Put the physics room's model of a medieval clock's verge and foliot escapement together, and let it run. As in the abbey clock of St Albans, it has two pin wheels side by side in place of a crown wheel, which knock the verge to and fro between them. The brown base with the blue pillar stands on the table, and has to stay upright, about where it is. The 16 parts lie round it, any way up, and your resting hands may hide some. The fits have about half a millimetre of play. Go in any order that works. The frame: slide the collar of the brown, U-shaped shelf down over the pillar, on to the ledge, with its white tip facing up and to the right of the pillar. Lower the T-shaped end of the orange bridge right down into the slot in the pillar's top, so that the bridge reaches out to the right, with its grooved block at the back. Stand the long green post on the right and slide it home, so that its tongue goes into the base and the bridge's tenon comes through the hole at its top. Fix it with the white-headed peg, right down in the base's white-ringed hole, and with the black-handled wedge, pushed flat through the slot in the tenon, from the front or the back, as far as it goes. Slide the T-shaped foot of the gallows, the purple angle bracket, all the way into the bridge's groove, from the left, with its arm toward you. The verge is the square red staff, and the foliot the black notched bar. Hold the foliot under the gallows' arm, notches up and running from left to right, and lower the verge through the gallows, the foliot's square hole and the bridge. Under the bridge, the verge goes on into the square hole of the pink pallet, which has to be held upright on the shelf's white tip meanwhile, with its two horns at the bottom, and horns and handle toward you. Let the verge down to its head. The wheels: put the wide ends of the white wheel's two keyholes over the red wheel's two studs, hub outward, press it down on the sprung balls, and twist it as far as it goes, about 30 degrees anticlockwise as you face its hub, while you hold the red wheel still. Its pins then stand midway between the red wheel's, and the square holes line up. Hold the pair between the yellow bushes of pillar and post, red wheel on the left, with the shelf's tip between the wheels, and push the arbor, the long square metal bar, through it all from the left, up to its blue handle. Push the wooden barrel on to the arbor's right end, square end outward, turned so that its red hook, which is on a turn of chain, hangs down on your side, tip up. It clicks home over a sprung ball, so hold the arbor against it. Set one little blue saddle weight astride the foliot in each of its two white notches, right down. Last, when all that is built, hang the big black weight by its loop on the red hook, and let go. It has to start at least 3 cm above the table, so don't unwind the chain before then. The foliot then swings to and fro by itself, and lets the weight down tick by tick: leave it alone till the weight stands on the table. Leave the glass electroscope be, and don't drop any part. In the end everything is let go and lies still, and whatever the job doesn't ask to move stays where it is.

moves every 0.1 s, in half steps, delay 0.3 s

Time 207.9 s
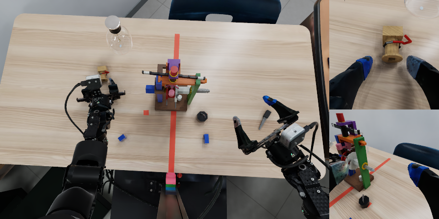C578 R553634282445500584584501555092e584603193 L442688321486549586599502515045e454626237

L502500500500500500471
L502500498500502500471
hold
hold
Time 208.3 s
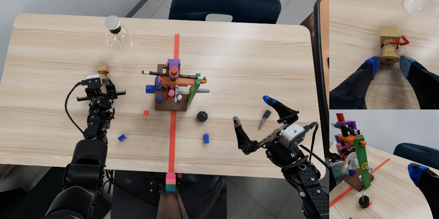C578 R553634282445500584584501555092e584603193 L442688321487549586599501514030e454625237

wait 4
R484500493507494490500 L500478492
R467500486517488479500 L499454484
R449500477526482469493 L500436468506502508490
R436496471532480460493 L506434456507506514490
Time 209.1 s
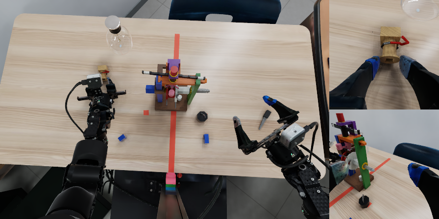C578 R553634282445500583583498555092e584603193 L444687321489550586599501513030e454626234

R430498468536478458489 L533442434516522529490
R426498466536476458492 L548444419524534543490
R426502466534476456490 L561458405522538547490
R426498466536476454493 L563458403525538549490
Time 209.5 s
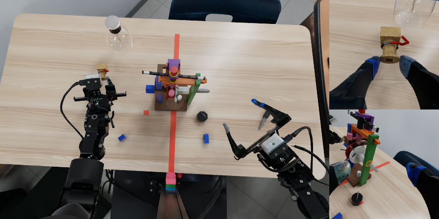C578 R542634277434500575569462561083e583604193 L447672315489541591599511507030e450628219

R428498466536476454490 L563456403525540549490
R428498464536476456493 L563456403525542549490
R428498464536476456490 L561456405525540549490
R426496466536476454493 L563456407527540549490
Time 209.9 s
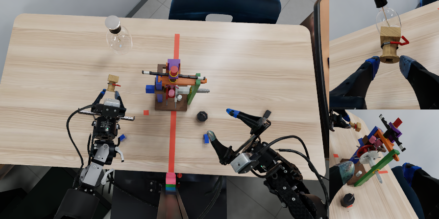C578 R528635270424507564540427556071e584603193 L460661298504521598588545487030e444625202

R428494468536476456491 L565454406524540547490
R428492468538476458493 L563454407525540549490e483456447
R429496480530480464492 L557456411524538547490e493456446
R427496492525484475495 L550460417522532543490
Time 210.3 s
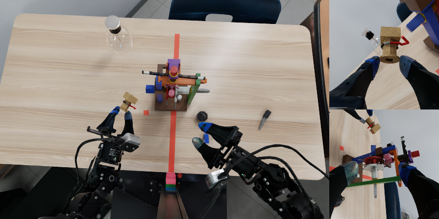C578 R514636263418520554502407538059e583604194 L473650281528506596561576478030e437617192

R438498511515492489500 L541466436518524531490
R449500523 L527474451513518523490
R473500519 L513488475507510512490e505484480
R490500509 L502496492e507494488
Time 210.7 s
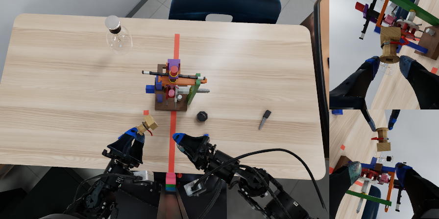C578 R503638260418529549479405522052e581608196 L484643266548502588531593480030e435611184

L494500502
hold
hold
hold
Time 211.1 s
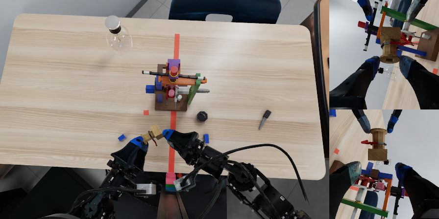C578 R498638263417528548479404520052e578613198 L487640262554503584522596482030e435608181

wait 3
R492504506498502500500
R487508511
R488504509
R488504509
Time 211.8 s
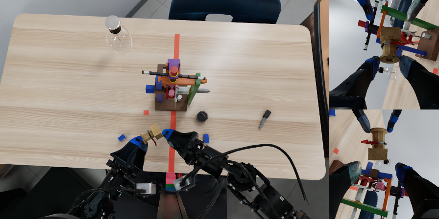C578 R498638263418528549480404520052e577613198 L487640262553503585523596483030e435608181

R488504509
R488504509498502502500
R488502509
R488504509e497506516
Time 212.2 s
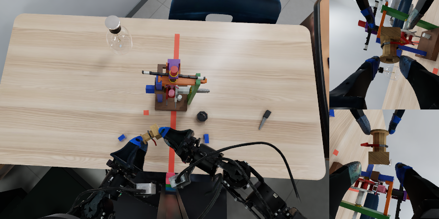C578 R495640265418528549480404521052e575616199 L487640262553503585523596483030e435608181

R488502509e499504518
R492500504502498498460
R498498502500498500460
R500498502500500500462
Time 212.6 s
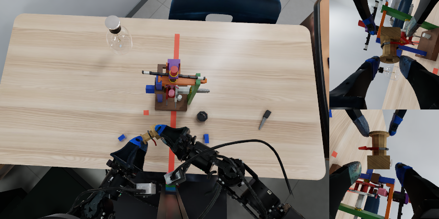C578 R493640266418528550481404522052e573617201 L487640262553503585523596483030e435608181

R502500502500500500471
R500500500500500500471
R500500502500500500471
hold
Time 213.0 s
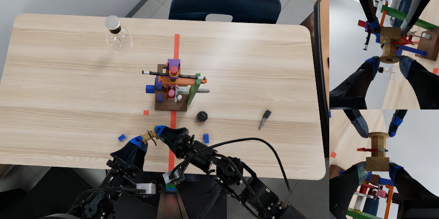C578 R493640266418528550480404522031e573617202 L487640262553503585523596482030e435608181

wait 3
L500500500500500500514
hold
hold
L500502500500500500494
Le515502489
L500500500500500500504e515502489
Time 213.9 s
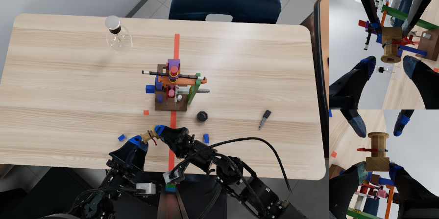C578 R493641266418529549480405522031e573618202 L486640262553502585523596483042e435608181

L498502502498498500505
hold
hold
hold
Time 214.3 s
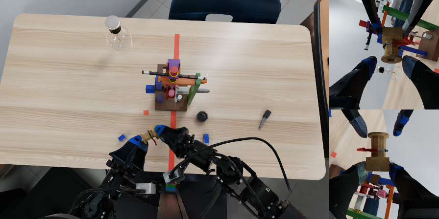C578 R493641266418529549480404522031e573618202 L486640262553502585523596483041e436608180

hold
L490502497
L482504493
L459508488
